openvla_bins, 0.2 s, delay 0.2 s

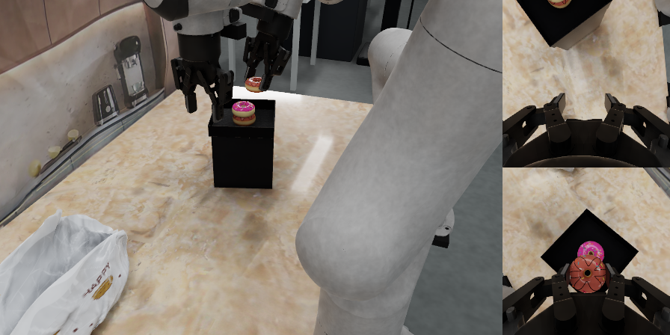R 14 -205 1011, -30 90 31, -61 -43 66, 48. L -91 -112 834, 1 84 55, 79 33 -51, 58. Camera 631, 0 -84 -55

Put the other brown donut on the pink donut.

126 131 130 127 129 129 145 128 128 128 128 128 128 176
